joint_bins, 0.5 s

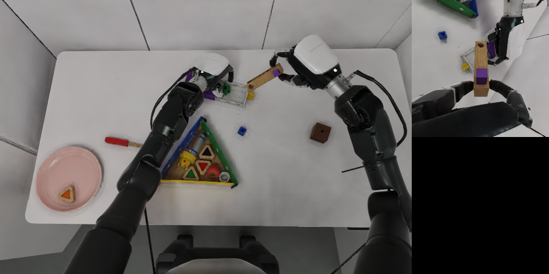R joints -32 -36 15 9 -27 -16 20, 543 -177 199, 23 49 -84, 68 54 50, 21, tips -11 132 169, -8 176 167, -14 119 104, -35 126 109, -55 129 107. L joints -51 -1 -25 49 57 -2 -24, 589 -52 36, -6 -26 -96, 85 -51 9, 43, tips 3 117 176, 1 183 172, 10 120 106, 31 124 110, 49 127 105. Camera 150 -7 849, 32 2 -95, -2 -100 -3

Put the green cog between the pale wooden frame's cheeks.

128 128 128 128 128 128 128 0 128 128 128 128 128 128 128 128 128 128 128 128 128 128 128 127 127 128 142 128 119 141 0 128 133 127 128 123 127 128 128 128 128 128 128 128 128 128
